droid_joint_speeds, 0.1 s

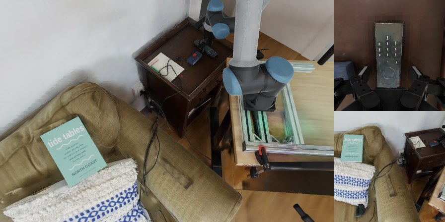R joints -257 -55 130 -165 -91 -36, 228 -410 174, 0 -1 -100, -67 -75 1, 73. Camera 412 562 1165, 3 -46 -89, -100 -7 0

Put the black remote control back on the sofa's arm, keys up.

[0.00, 0.00, 0.00, 0.00, 0.00, 0.00, 0.14]
